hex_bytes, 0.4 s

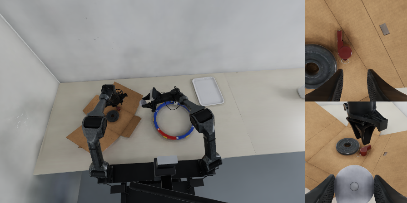R -56 907 498, -89 45 0, 2 4 100, 50. L -242 976 521, 6 99 9, 87 -9 49, 31. Camera 1070, 0 87 49, 100 0 0

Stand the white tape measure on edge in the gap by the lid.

800800800800800800A746419C86ED4F16EB9829F8
